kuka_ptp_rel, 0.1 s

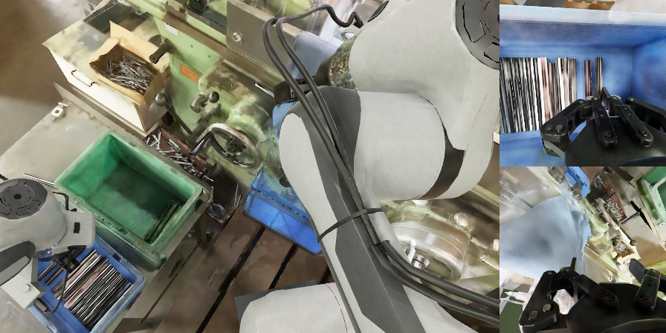R joints -4 -62 -8 -161 -2 127 -10, 350 -360 401, 48 2 -88, -1 100 2, 87. L joints -27 0 -3 -169 23 158 -4, 243 175 26, -5 22 -97, 77 63 10, 12. Camera 45 -143 848, 39 -18 -90, -21 -97 11

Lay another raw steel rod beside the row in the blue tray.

R: GRIP(87.6)
L: PTP_REL {A1 0.00, A2 -0.01, A3 -0.15, A4 -0.03, A5 -0.30, A6 0.01, A7 0.24}
L: GRIP(24.8)
